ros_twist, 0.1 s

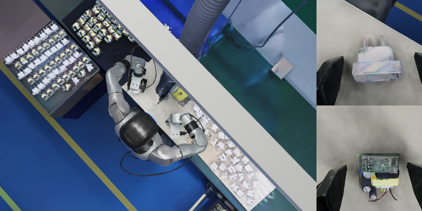R 162 -78 16, -6 -7 -100, -73 69 0, 61. L 135 200 18, -57 -36 -74, -55 84 2, 69. Camera 74 -35 1514, 6 6 -100, 72 -69 0

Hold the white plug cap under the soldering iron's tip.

right_twist: {linear: {x: 0.004, y: -0.002, z: 0.002}, angular: {x: 0.00, y: 0.00, z: 0.00}}
right_gripper: {position: 0.060}
left_twist: {linear: {x: 0.000, y: 0.000, z: 0.000}, angular: {x: 0.02, y: -0.02, z: 0.02}}
left_gripper: {position: 0.070}
